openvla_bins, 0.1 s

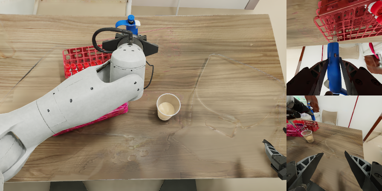R 345 107 722, -36 -50 79, 91 -37 19, 69. L -33 -180 832, 1 -53 85, -100 -7 -4, 33. Camera 846, 5 -38 -92

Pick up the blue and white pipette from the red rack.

128 127 127 129 128 129 82 128 126 123 128 128 128 0
